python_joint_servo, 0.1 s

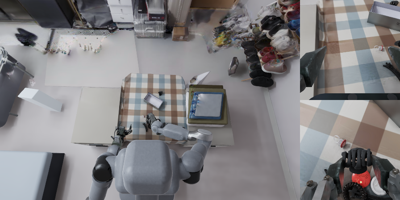R joints -27 58 -55 96 80 -24 48, 398 1 96, 44 23 -87, 46 -89 -1, 43. L joints 111 -73 -27 -124 -9 13 -1, 311 201 230, 82 -15 -55, -17 -99 1, 88. Camera 63 1 1528, 34 0 -94, 3 -100 1
right.servo_j([-0.474, 1.014, -0.955, 1.675, 1.398, -0.426, 0.831])
right.gripper.move(0.043)
left.servo_j([1.938, -1.266, -0.478, -2.165, -0.157, 0.229, -0.021])
left.gripper.move(0.088)

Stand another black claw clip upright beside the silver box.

right.servo_j([-0.430, 0.986, -0.929, 1.650, 1.418, -0.455, 0.789])
right.gripper.move(0.032)
